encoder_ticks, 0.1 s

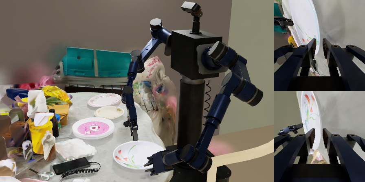R joints 160 -113 24 -19 17 4, 435 285 42, 16 84 -51, -10 -50 -86, 19. L joints 52 28 -39 -4 -81 52, 475 554 42, 15 -76 -63, 4 65 -76, 17. Camera 935 1678 851, -32 -88 -34, -94 34 0
3870,758,2319,1836,2239,2089,19,2635,2372,1605,2008,1132,2642,17

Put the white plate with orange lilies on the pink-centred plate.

3871,742,2291,1846,2254,2082,21,2635,2368,1594,2007,1140,2643,18
